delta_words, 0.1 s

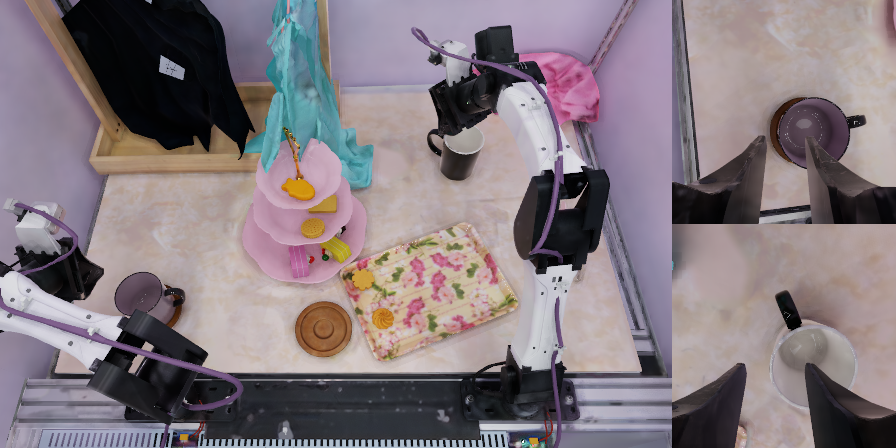R 196 787 688, -36 77 52, 82 0 57, 45. L -453 749 358, 14 60 79, 99 -8 -11, 29. Camera 954, -4 86 50, 100 5 0

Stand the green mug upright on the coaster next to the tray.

R up 4 near 4 tipaway 0 close 1 L right 0 tipaway 0 open 1
